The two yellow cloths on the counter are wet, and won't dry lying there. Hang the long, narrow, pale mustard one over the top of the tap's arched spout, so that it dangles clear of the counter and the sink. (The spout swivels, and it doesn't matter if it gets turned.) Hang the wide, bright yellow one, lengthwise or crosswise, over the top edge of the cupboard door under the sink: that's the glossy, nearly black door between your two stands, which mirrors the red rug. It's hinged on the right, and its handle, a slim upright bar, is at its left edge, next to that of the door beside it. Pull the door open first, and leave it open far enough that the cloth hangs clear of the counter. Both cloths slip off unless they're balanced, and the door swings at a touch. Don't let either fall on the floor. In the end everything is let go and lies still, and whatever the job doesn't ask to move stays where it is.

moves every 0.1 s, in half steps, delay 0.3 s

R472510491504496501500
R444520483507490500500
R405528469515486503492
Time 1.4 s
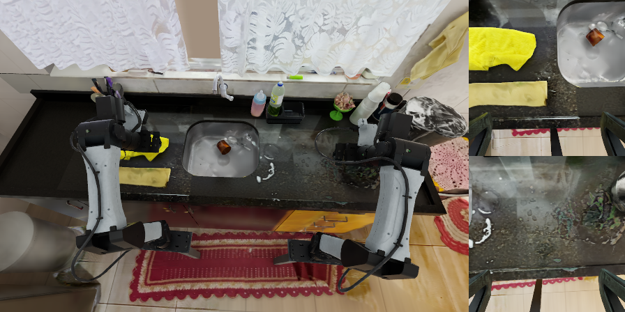C561 R597655338504588547600499493098 L426656351503589546600499494098

R384526458521486504492
R377532451523488505492
R380536453520492506495
R388542456520496506493
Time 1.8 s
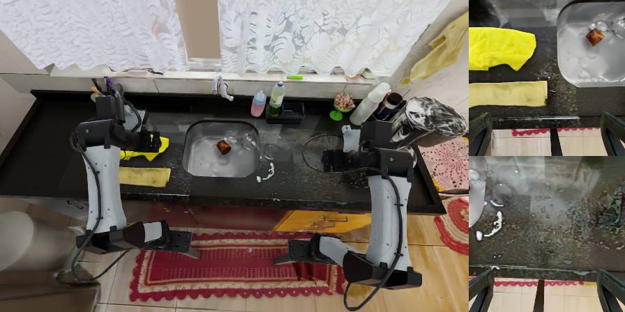C561 R584661336498587550600500505093 L426656351503589546600499494098

R392542461520500506495
R395540463522504507493
R397538468523506508494
R400540470525506509492
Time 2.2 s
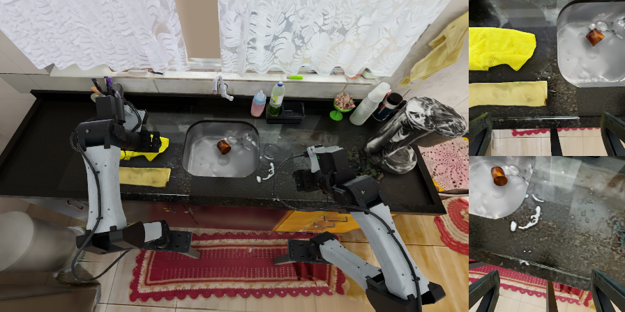C561 R556670325484581557596500527082 L426656351503589546600499494098

R400544473525506509495
R405560474526506508493
R408568473526504508495
R419582471525506509492
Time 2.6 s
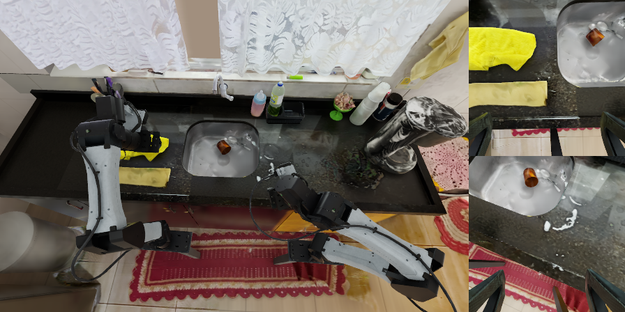C561 R537678318475575561593500537073 L426656351503589546600499494098

R425586472527508510494
R437598473527508510493
R441602473527508510495
R447608475528506509493
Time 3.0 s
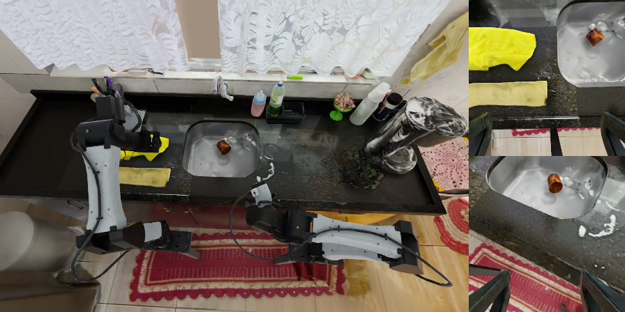C561 R516694310467566568590500544062 L426656351503589546600499494098

R449610476528506509495
R457614482529504507493
R461618487527504506495
R468622494525506502495
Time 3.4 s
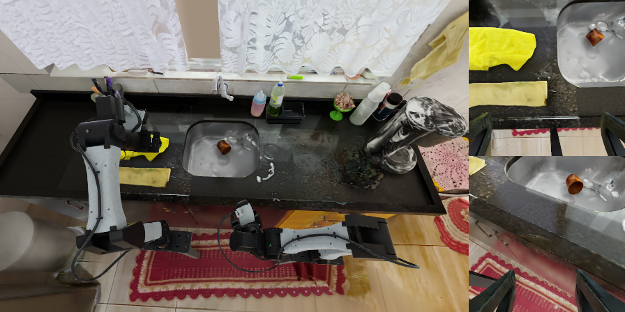C561 R503712304461556573589501546054 L426656351503589546600499494098

R471628498524506499500
R466624504523506501495
R457620508523506505500
R448618514523504505495
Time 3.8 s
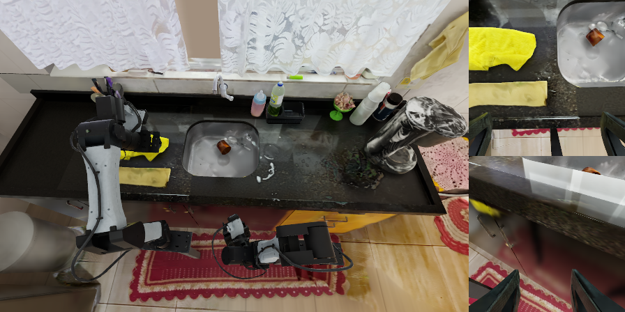C561 R495738301458545579588501547046 L426656351503589546600499494098

R444618516524504504500
R425606523521504501500
R410594527517504499500
R387566534515506503500
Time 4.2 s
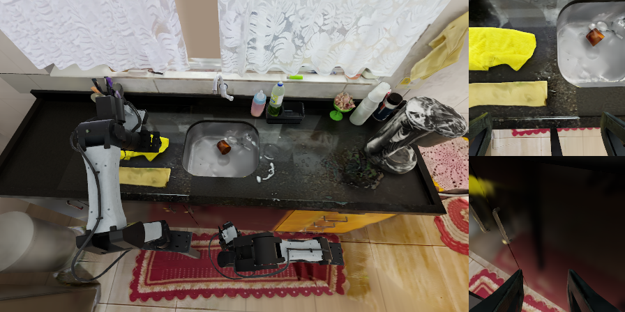C561 R487758301456537582588502547041 L426656351503589546600499494098

R374550539512506503500
R386536535512504500500
R403528532509504501500
R433522526507502497500
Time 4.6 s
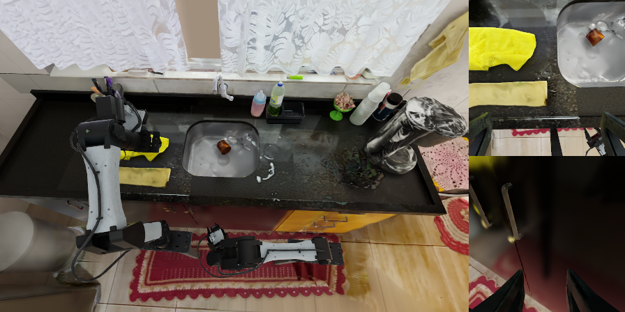C561 R470775304455531584588500547040 L426656351503589546600499494098

R454516520
R474510514
R486506510
R496504507
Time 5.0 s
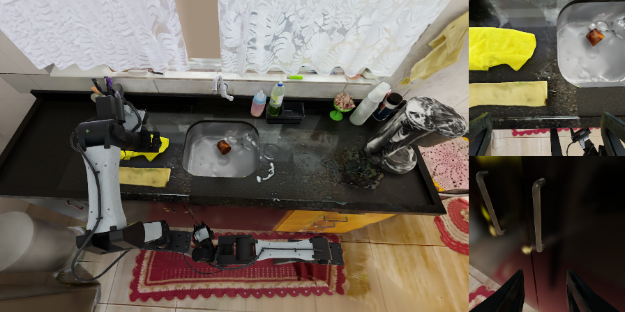C561 R454780308456528585588498547040 L426656351503589546600499494098

R497504508
R497504508
R498504506
R499502504
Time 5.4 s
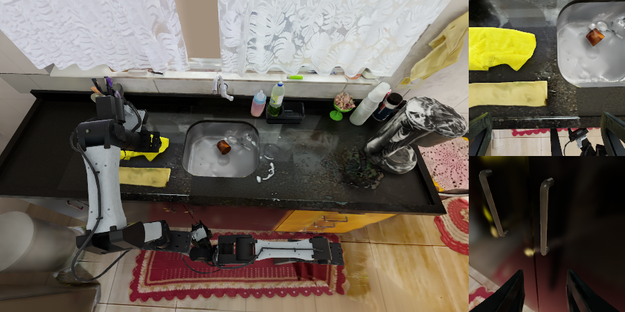C561 R452781308456527585588497547040 L426656351503589546600499494098

hold
hold
hold
hold
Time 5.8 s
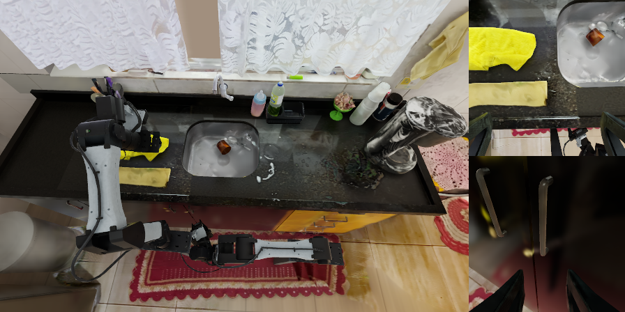C561 R452782309456527586589497546040 L426656351503589546600499494098

hold
R489500517502502501494
R477500535501502503494
R468500553500500500493
R462500561
R464500551499498497493
R472500536498496499495
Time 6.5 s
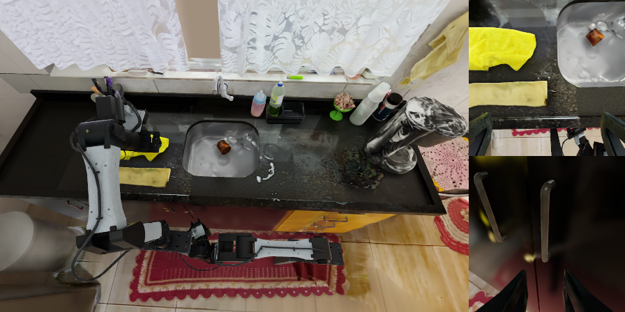C561 R449782312457526586589498545034 L426656351503589546600499494098

R480502520
R486502515
R491504506501496498474
R494502501501496498474
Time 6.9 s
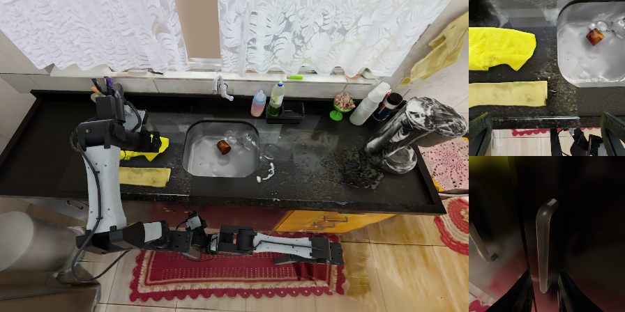C561 R444781322458527587590499544026 L426656351503589546600499494098

R497500498500498500492
R497502498500498500492
R497502498500498500492
R497500498
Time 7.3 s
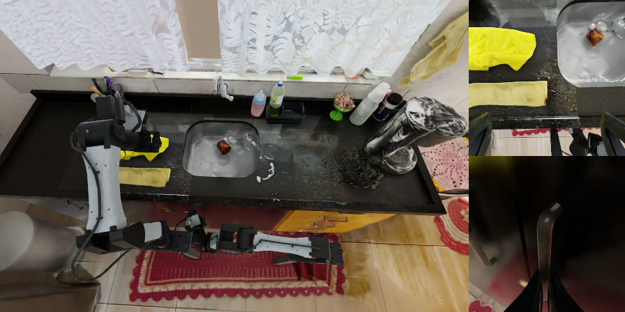C561 R444782323457527586590498545009 L426656351503589546600499494098

R497502498
R497502498
R497502498
R496500499
R497502498
R497502498
R497500498
R497500498
R497502498
R497502498
R497502498
R497502498
R498500484500494500492 L478514512501500498500
R500500471500492500492 L455530521502498497500
R503502445501486498492 L425552537503500492489
R505502422499482497492 L411564545502504489489
R509502387501476496492 L405570550503506488488
R514502358500474493492 L407570551507510486492
R521502347500472493492 L407568551507510486489
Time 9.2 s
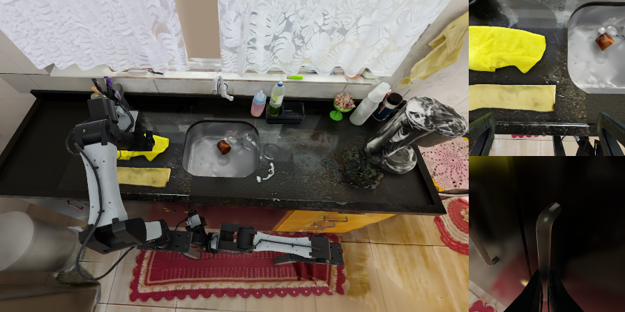C561 R444782322454526585588500548009 L413664356502589546600498500088

R524500351500472493492 L407568551508510484493
R528500358502472494492 L407568554510510485490
R533500362501474496492 L405564555512508486492
R539500363502472494492 L402554558515508488489
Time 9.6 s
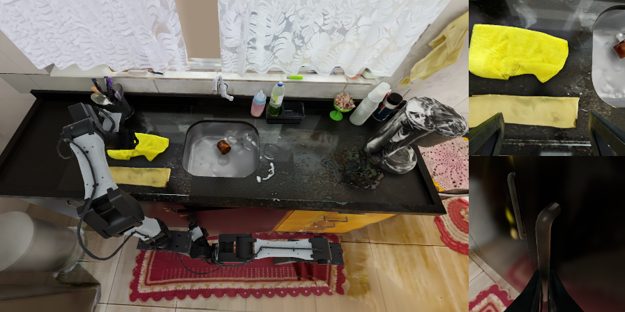C561 R445782302442526577580500560009 L395677365507588547600492502074

R543498365500472493492 L396544564518506490493
R549498367500472493492 L392540566518506490490
R551498371502472494492 L391542565517504492492
R556498374502472494492 L391546565517504492489
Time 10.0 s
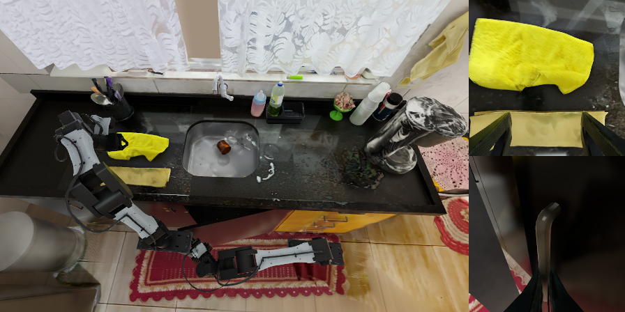C561 R450782283431525568571500571009 L378692372514587547599484502061

R559498376502472494492 L389546564517502492493
R565498378502472494492 L401538557517502492492
R569498380502472494492 L414532547515502491495
R563496396502476494492 L439516534513504494500
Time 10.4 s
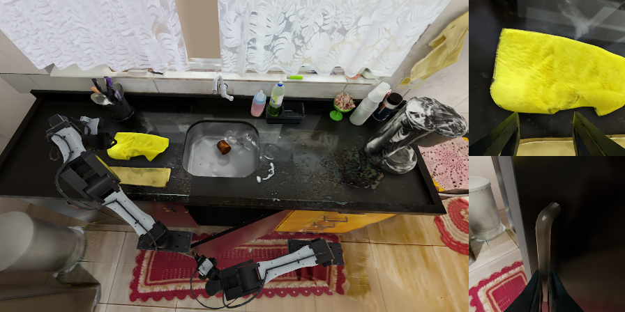C561 R456781267424525559561500579009 L362703381517585549598479502048

R558496411502478494492 L455504528514504497500
R545496434501482496492 L474490519513504499500
R534496451502486497492 L482484512513502499500
R524496468502490497492 L488484507510502499500
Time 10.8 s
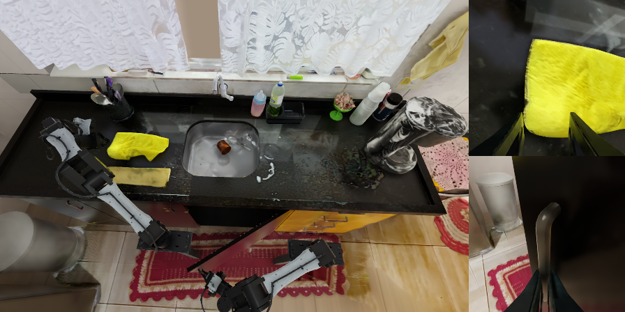C561 R465781250417525549551500586009 L350711387521583551597475502042

R517496478502494497492 L491486503510502499500
R515496481503494495492 L491488503510502499500
R514496483502494497492 L491488503508502498500
R514496483502494497492 L491490503507500500500
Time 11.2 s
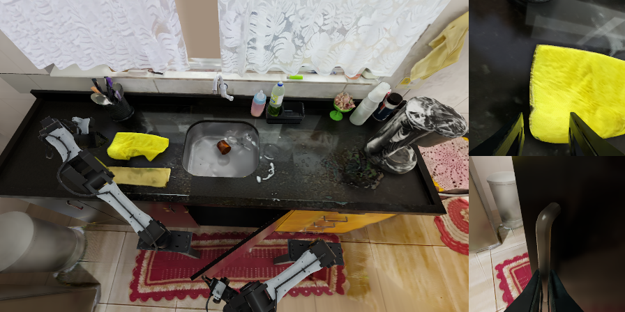C561 R468781245414525545547500588009 L349711389521583552597475501042

R514496483503494495492 L493494503
R511496483502494497492
R505494489
R499494494
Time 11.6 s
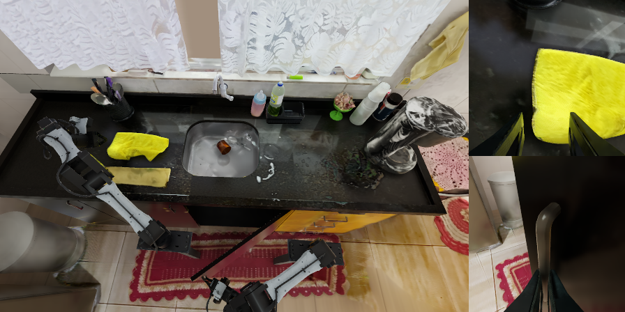C561 R469781244414525545546500589009 L347710389521581555597474500042

R496494499
R496494499
R494494501
R494494501
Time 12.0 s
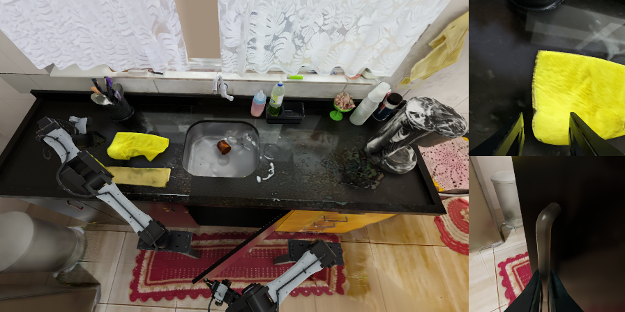C561 R470781242414526543545500589009 L347710389522580556597474500042

R496494502
R494494501
R496494502
R494494501
R494494501
R494496501 L502522508500498500500
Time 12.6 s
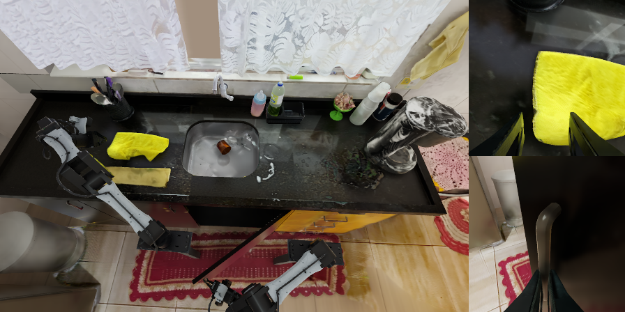C561 R470781242413526542544499590009 L347710390521580556597474499042

R497496501 L502542518502496501500
L509570530504494498500
L517584540506490499500
L521570533503492495500
L532554524497496491500
L524536518497498493500
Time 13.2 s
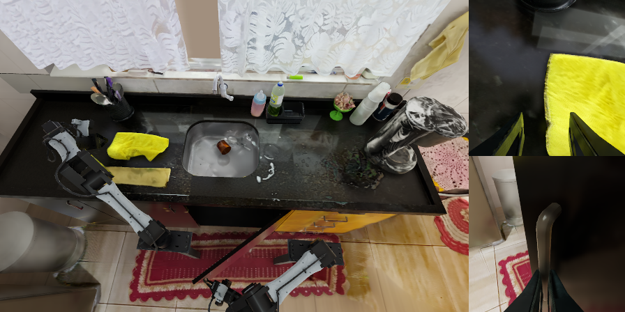C561 R470781242413527542544499590009 L343720394515577561598480501042

L519542515496498495500
L521544509494500494500
L521542509494500494500
L519530508494500494460
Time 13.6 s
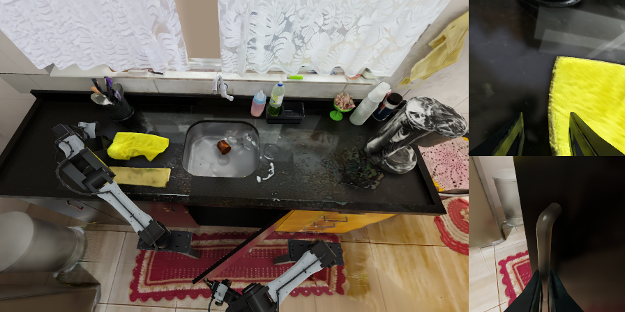C561 R470781242413527542543499590009 L345725396515577563598479503042

L519522508495500497460
L518520505493500496484
L517522504493500496492
L517520504493500496493
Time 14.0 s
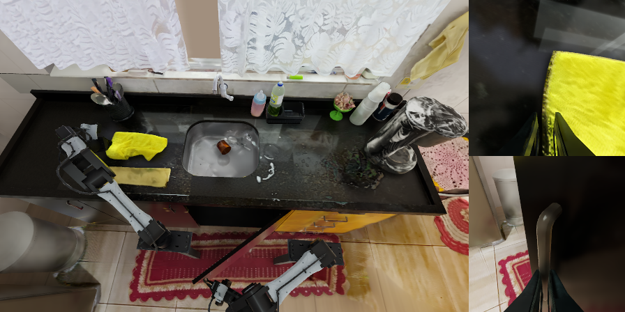C561 R470781242413527542543499590009 L345728397516576562597478503013

L517520504493500496492
L515520503495500497492
L515518503495500497492
L515518503
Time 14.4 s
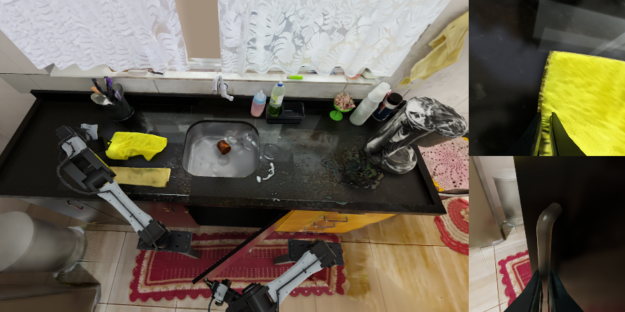C561 R470781242413527542543499590009 L345728397516576562597477503009

L515516503
L513516502
L513516502
L513516502
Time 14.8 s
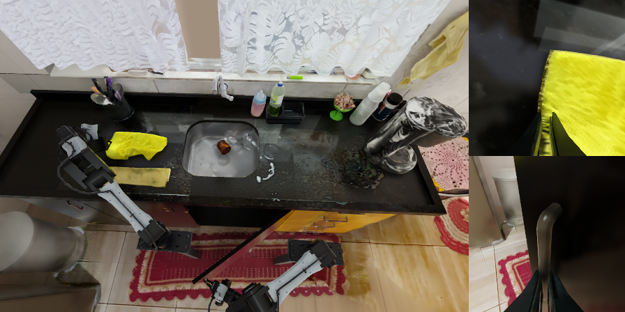C561 R470781242413527542543499590009 L345728397516577562597477504009

L513516502
L513516502
L513514502
L513514502
L513514502
L513514502
L513514502
L515492503497502508492
L516468501496502517492
L522428500495502530492
L527390499495504537492
L523344498493506548492
L506300494494506561492
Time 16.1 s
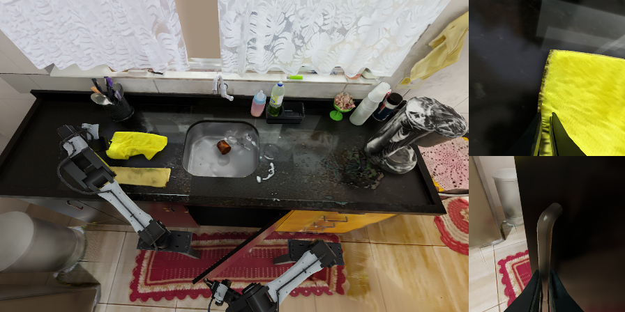C561 R470781242413527542543498590009 L347728397513579561598481504009

L494264491500506569492
L490248493503506572492
L495246492514508555492
L505252489526508536493
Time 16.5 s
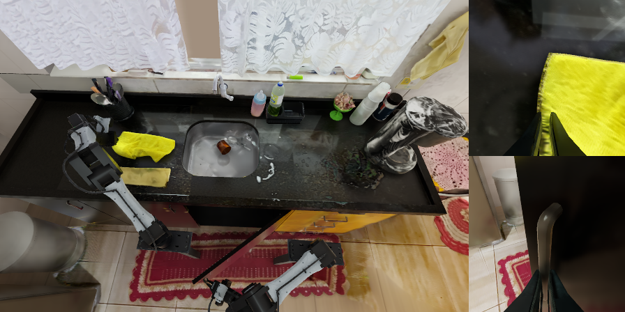C561 R470781242413527542543498590009 L358719397505587549600494500009

L515258481533510522493
L526260479536510514492
L530272484537510512493
L534288489538512511493
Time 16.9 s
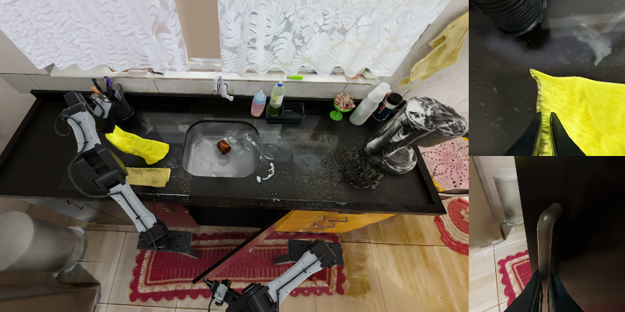C561 R470781242413527542543498590009 L364694396494589546599511493009

L528326490535510509493
L518370495531508508493
L503426495521506504493
L496450495514504504493
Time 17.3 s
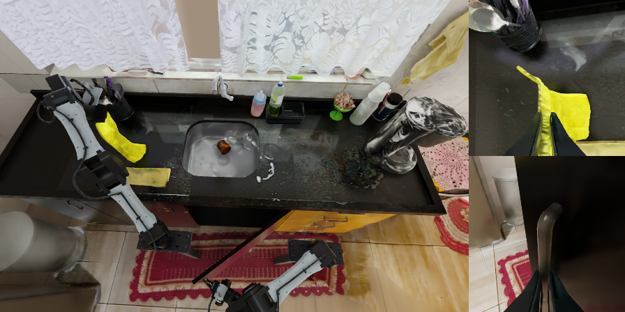C561 R470781242413527542543498590009 L370668394495585553599512491009

L495452492514504504493
L493444493517502506493
L494440491519502508493
L495440490518502509493
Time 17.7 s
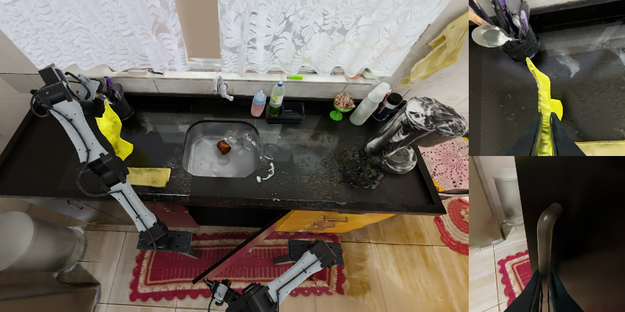C561 R470781242413527542543498590009 L372663394496583556599512489009

L500446486514502507493
L502450482510502507493
L497460486508500505493
L492478490505498503493
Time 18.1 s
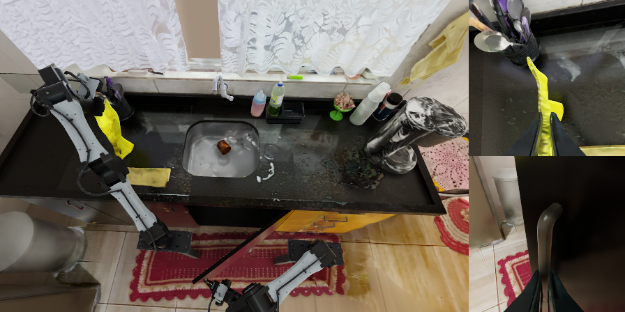C561 R470781242413527542543498590009 L372661395496581559598513488009

L492494495
L495498497
hold
L497504501
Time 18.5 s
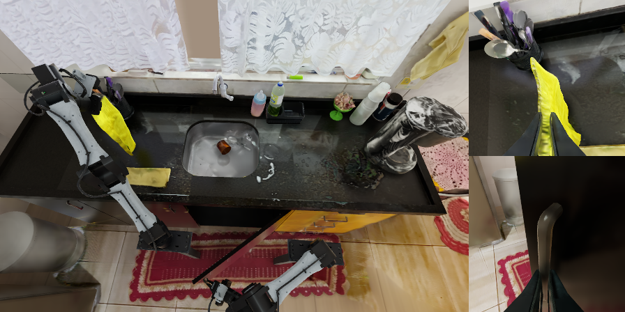C561 R470781242413527542543498590009 L372656394495578562598516488009

L497504501
L497504501
L495510504
L497514505
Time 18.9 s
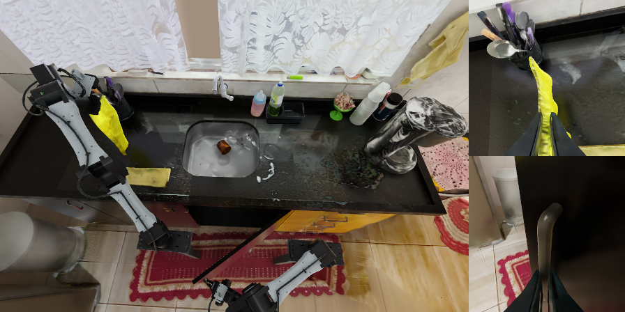C561 R470781242413527542543498590009 L372655393495578563598516489009

L497514505
L497514505
L495514504
L498512503
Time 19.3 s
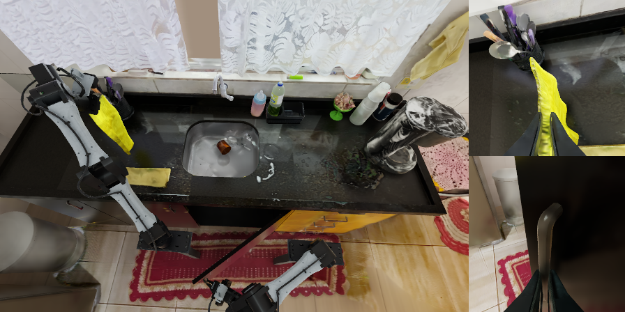C561 R470781242413527542543498590009 L372654393494577563598517489009

L498510503
L499506502
L499504502
hold
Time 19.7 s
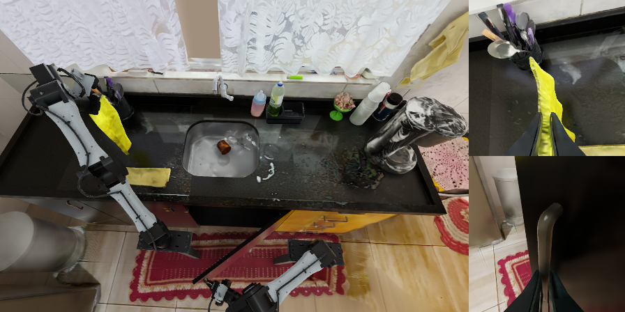C561 R470781242413527542543498590009 L372655393495578562598516489009

hold
hold
hold
hold
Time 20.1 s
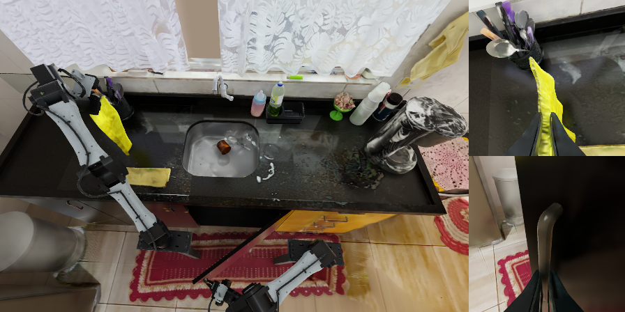C561 R470781242413527542543498590009 L372656394495578562598515488009

hold
hold
hold
hold
